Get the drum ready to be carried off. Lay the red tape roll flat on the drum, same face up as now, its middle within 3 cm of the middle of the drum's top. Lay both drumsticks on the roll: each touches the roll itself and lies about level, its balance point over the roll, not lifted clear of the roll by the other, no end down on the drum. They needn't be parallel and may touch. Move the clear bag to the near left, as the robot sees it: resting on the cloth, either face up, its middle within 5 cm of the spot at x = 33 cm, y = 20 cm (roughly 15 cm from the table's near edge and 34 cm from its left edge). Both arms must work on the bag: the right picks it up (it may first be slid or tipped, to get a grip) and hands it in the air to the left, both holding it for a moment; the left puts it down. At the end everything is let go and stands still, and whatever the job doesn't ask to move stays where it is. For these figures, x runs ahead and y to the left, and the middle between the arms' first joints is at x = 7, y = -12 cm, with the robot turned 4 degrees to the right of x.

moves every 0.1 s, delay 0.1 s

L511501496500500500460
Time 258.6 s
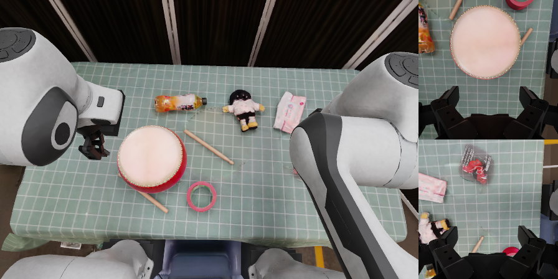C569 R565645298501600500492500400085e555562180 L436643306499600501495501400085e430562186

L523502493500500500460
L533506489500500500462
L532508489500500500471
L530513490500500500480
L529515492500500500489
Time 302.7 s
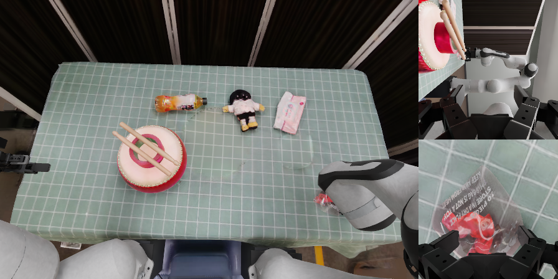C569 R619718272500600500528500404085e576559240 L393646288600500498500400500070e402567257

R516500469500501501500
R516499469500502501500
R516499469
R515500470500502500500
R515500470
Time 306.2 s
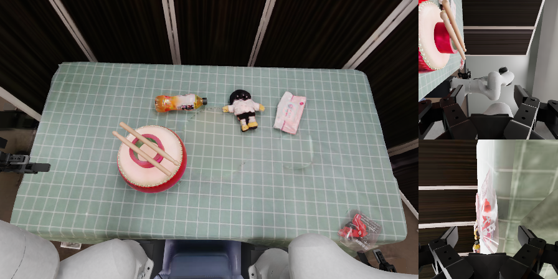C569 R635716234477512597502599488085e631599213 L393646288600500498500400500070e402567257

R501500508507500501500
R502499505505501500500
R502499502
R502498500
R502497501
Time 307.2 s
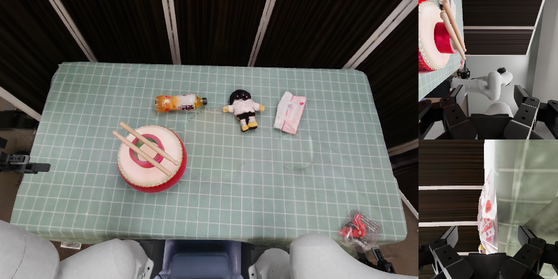C569 R635717237477505597501600495085e633603212 L393646288600500498500400500070e402567257

hold
hold
R500500500500500500460
R500500500500500500460
R500500500500500500460
R500501500500500500460
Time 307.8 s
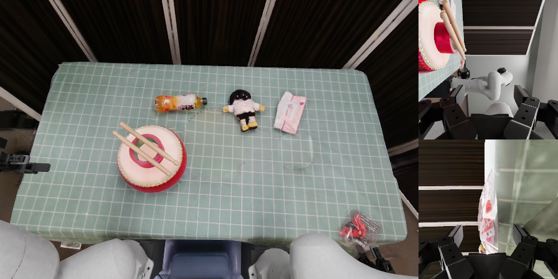C569 R635717237477505597501600495061e633603212 L393646288600500498500400500070e402567257

R500501500500500500460
R500501500500500500460
R500501500500500500460
R500501500500500500468
R500501500500500500478
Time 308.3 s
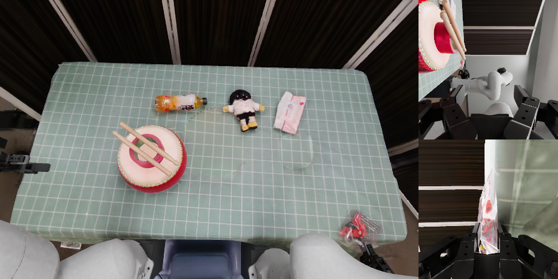C569 R635717237478505597501600495018e633603212 L393646288600500498500400500070e402567257

R500501500500500500485
R500494500500500500486
R500487500500500500486
R498471508
R496459516
R491453528
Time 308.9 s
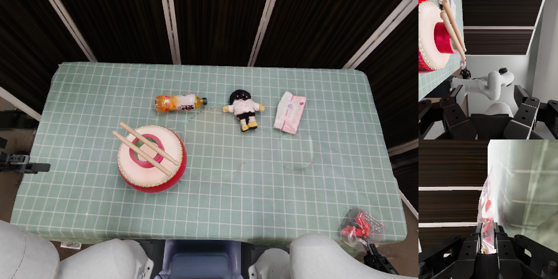C569 R635710239478504597501600496014e629597213 L393646288600500498500400500070e402567257

R487455534
R479459533499492500490
R474461529499485500490
R472462526499480500490
R470462525500481501490
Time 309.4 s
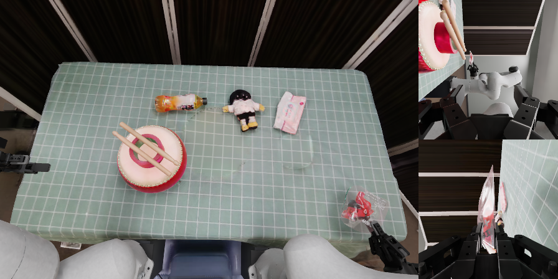C569 R626687255463505593502600496014e613575220 L393646288600500498500400500070e402567257

R467462524500481501490
R468462524500481501490
R468462524500481500490
R467463524500481500490
R465468521500481501490
